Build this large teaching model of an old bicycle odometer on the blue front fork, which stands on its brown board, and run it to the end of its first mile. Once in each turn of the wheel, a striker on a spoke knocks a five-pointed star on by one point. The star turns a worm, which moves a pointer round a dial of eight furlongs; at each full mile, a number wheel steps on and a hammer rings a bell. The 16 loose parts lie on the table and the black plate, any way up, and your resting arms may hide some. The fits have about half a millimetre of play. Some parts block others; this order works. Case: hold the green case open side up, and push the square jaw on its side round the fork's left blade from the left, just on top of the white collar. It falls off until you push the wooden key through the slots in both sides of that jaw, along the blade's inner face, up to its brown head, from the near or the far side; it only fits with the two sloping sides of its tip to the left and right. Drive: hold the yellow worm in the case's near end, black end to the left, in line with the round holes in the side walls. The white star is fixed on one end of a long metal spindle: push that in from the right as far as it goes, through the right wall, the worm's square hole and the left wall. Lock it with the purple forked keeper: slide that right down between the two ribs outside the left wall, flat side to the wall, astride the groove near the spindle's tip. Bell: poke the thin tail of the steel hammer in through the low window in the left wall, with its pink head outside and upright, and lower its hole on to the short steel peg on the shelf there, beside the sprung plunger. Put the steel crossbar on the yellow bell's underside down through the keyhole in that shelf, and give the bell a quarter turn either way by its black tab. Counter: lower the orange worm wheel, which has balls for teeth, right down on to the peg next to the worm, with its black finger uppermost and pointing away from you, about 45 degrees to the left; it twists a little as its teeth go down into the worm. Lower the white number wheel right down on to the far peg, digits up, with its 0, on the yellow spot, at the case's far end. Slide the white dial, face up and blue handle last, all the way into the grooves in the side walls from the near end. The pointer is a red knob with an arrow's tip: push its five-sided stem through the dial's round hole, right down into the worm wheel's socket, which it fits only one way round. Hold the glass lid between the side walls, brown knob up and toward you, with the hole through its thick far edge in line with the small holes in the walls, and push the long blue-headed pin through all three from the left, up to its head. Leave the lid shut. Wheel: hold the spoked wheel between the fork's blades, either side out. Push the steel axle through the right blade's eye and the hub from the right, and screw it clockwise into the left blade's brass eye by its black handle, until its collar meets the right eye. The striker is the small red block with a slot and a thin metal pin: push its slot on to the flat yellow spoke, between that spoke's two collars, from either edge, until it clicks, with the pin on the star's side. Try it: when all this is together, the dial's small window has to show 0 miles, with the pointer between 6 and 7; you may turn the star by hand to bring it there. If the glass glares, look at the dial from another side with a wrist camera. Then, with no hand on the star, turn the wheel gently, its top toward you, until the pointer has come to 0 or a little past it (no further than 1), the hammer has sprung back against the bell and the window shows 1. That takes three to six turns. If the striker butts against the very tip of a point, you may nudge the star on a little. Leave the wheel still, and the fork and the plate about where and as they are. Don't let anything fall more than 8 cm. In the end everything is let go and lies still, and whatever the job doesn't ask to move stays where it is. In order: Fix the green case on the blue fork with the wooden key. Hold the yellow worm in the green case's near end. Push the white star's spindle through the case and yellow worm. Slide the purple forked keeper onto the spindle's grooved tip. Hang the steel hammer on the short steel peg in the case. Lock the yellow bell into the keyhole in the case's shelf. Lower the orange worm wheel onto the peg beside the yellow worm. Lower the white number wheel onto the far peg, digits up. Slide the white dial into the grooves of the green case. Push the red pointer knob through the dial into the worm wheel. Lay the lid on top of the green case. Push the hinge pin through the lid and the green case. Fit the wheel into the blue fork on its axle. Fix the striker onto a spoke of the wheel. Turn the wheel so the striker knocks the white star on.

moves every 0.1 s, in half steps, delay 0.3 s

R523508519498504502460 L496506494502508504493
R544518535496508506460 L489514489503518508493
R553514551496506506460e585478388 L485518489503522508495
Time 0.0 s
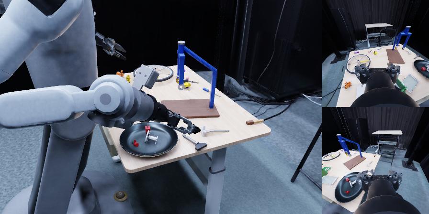C529 R521609419562557554565502424102e387576373 L460609565581558511512501401101e318537532

R534506534498504502461e562452382 L490512499502512504500
R522528531493502509473e589430368 L490514499502510506500
R537530540495506508485 L487516489505518508500
R543530545493504509500 L485518489505520508500
R526518530496502506500e600470443 L490512497502512506500
